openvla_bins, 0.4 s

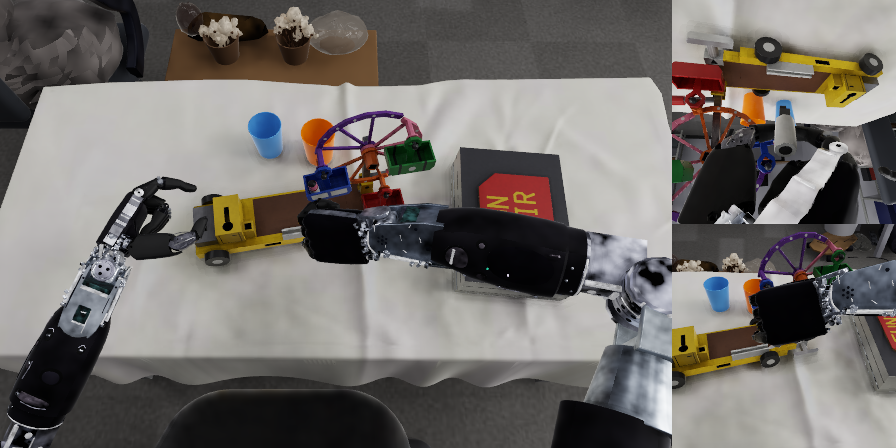R -14 4 669, -32 -25 91, -91 34 -23, 9, tips 28 26 141, 16 57 138, 2 26 75, -14 30 76, -32 34 79. L -197 -27 635, 92 -33 19, -36 -92 15, 40, tips -16 17 142, -5 80 137, 6 33 70, 22 35 69, 39 39 69. Camera 772, 0 -42 -91

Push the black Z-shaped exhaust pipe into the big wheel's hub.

140 130 125 140 120 131 0 128 128 128 128 128 128 128 128 128 128 128 128 128 128 128 144 117 128 121 128 132 88 128 128 128 128 128 128 128 128 128 128 128 128 128 128 128
